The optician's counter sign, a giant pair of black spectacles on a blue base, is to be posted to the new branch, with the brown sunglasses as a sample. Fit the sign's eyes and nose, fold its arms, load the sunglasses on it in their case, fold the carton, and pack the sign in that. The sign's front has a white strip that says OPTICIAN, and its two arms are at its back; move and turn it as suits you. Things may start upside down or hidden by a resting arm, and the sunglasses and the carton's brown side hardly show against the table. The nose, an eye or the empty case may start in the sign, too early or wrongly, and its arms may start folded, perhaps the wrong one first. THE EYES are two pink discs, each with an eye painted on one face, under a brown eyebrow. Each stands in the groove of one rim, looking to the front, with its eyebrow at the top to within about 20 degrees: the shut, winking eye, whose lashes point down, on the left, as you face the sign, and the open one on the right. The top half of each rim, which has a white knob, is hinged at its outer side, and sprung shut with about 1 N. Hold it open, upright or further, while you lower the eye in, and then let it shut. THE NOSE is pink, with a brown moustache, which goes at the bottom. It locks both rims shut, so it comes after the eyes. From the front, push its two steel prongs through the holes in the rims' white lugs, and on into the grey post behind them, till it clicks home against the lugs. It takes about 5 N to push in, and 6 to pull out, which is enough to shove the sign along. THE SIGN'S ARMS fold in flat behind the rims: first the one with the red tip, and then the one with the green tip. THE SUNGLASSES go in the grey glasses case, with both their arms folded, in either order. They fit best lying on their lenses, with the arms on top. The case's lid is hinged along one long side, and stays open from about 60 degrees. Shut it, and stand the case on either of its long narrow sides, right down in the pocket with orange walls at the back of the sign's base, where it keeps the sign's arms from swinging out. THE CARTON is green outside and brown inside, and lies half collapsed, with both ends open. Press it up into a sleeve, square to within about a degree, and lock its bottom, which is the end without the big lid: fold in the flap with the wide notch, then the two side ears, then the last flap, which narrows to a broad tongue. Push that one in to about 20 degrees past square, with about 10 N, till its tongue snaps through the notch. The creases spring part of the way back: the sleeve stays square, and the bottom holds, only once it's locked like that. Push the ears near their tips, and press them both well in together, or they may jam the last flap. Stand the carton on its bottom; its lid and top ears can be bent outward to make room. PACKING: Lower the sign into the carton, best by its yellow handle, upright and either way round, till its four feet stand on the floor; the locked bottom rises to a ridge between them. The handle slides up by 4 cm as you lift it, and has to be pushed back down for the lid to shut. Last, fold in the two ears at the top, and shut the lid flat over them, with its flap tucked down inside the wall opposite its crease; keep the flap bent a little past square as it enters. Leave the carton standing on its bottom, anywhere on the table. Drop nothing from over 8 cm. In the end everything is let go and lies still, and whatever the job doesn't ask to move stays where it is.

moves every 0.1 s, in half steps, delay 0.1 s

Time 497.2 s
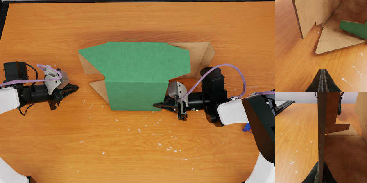C567 R511695319402522501502502600003 L449700337580549535542496409000

L491472509510500502500
L491472511510500502500
L491474509510500502500
L494480508508500501500
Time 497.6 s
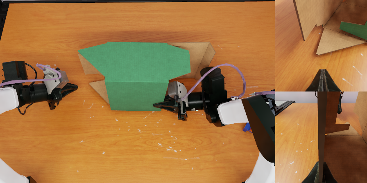C567 R511695319402522501502502600003 L449699337580548536542497409000

L495482507506500501500
L495482507506500501500
L495482507506500501500
L495482507506500501500
L495482507506500501500
L495484507
L496488505
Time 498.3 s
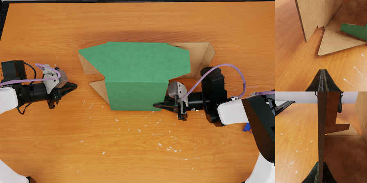C567 R511695319402522501502502600003 L449698338580548537543499409000

L500496500
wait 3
L504508500
L507516503
L514530508497502501500
L518540513
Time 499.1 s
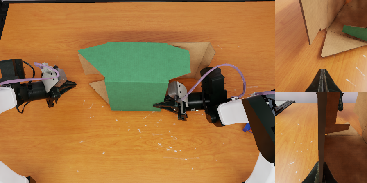C567 R511695319402522501502502600003 L448697339579548538543501410000

L517544512
L517546510493498501500
L515542511495496502500
L513540510493496501500
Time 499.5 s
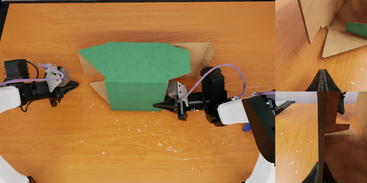C567 R511695319402522501502503600003 L450700340579548537541502409000

L513544506491496500500
L511542500489498500500
L511540500491498500500
L513540501491498500500
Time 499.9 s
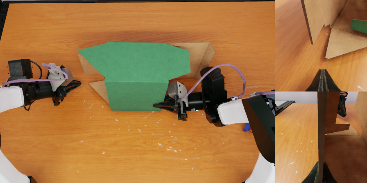C567 R511695319402522501502503600003 L451703342579549538542503409000

L513540501491498500500
L511536500491498500500
L507532499492496499500
L505526498492496499500
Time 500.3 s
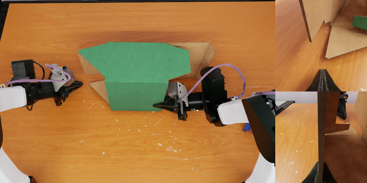C567 R511695319402522501502503600003 L452705342578549538542503409000

L506526496492498499500
L507528494491498500500
L508528492491498500500
L508528492491498500500
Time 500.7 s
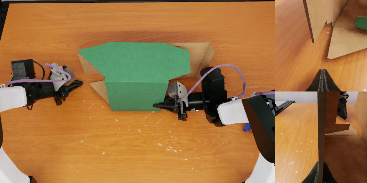C567 R511695319402522501502503600003 L451705343578549539543504410000

L506526492490498498500
L506526492490498498500
L506526492490498498500
L506526492490498498500
L506526492490498498500
L506526492490498498500
L506524492492500499500
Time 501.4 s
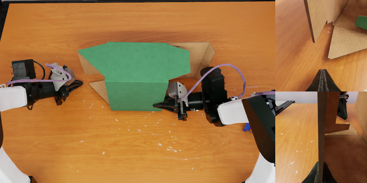C567 R511695319402522501502503600003 L452705343578549539543503410000

L506518492494500499500
L503510493
L502506495
L502504496
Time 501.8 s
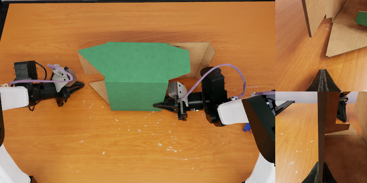C567 R511695319402522501502503600003 L452707343578550538543500410000

L502504496
L502504496
L502504496
L502504496
L502504496
L500504496
L499504497
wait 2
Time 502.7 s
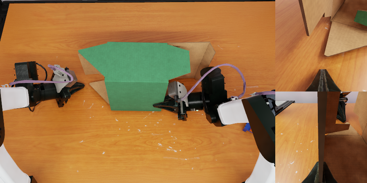C567 R511695319402522501502503600003 L452708342578550537543500410000

hold
L507500499
L513500499
L529500500
L539500500
L544498500
L543496502
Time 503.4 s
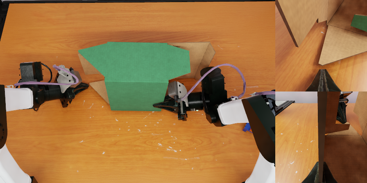C567 R511695319402522501502503600003 L456708342579550536542500409000

L532482501
R498498495 L524468500498498499500
R497496492498494504498 L522450499
R498494490498494505498 L522434499
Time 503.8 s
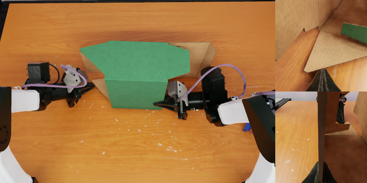C567 R512696320403524504505501600003 L461708342578550536542499409000

R496494489496494505498 L530422500506500496500
R497496492497494503498 L531422503507498494500
R497496492497494503498 L537432505505498493500
R497496492497494503498 L543440506503498493500
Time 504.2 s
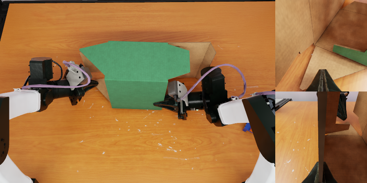C567 R512696320403523504504501600003 L466700341579549536542499409000

R497496492497494503498 L550450507506498492500
R497496492497494503498 L552450512509496491500
R497494492496494505498 L554454515512496492500
R497494492496494505498 L554460515513494490500
